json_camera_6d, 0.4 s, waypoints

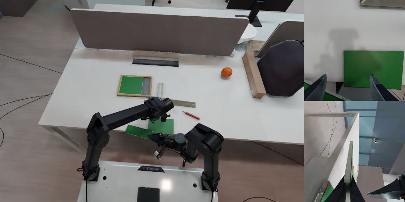R -10 202 909, -93 -21 31, -14 -56 -82, 9. L 7 89 925, -6 18 98, 100 7 5, 66. Camera 934, 1 -53 -85
{"right": {"position": [-0.010, 0.202, 0.909], "rotation": [-0.344, 0.802, -0.488, -0.142, -0.558, -0.818], "gripper": 0.009}, "left": {"position": [0.007, 0.089, 0.925], "rotation": [0.064, -0.981, 0.185, 0.996, 0.074, 0.046], "gripper": 0.066}}

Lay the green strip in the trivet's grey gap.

{"right": {"position": [-0.077, 0.165, 0.934], "rotation": [-0.680, 0.615, -0.399, -0.031, -0.568, -0.822], "gripper": 0.000}, "left": {"position": [-0.085, 0.080, 0.921], "rotation": [-0.380, -0.914, -0.144, 0.856, -0.407, 0.319], "gripper": 0.074}}
